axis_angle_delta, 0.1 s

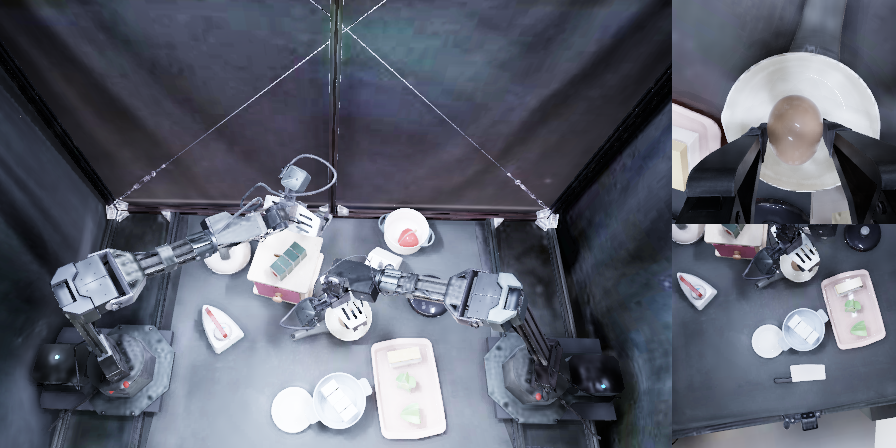R 132 -47 37, -15 -12 -98, 87 46 -19, 41. L 342 39 184, 54 -53 -66, 52 82 -24, 66. Camera -220 1 1242, 45 -1 -89, 2 -100 2

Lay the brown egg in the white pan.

right position: 0.3 -0.3 -0.1; rotation: -0.40 0.22 -0.89 0.7; gripper: 0.0
left position: 0.0 0.0 0.0; rotation: -1.00 0.05 -0.07 0.1; gripper: 6.7
